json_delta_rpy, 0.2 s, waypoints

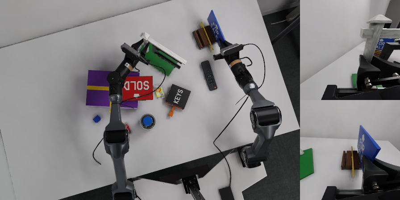R 536 -317 103, 93 9 -35, 10 -99 1, 6. L 609 25 159, 61 -77 -16, -78 -62 0, 21. Camera 223 105 1470, 10 -2 -99, -27 -96 -1

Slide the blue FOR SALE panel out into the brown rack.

{"right": {"position": {"x": -0.9, "y": 0.1, "z": -8.5}, "grip": 0.00}, "left": {"position": {"x": 0.1, "y": 0.0, "z": 0.0}, "grip": 0.08}}
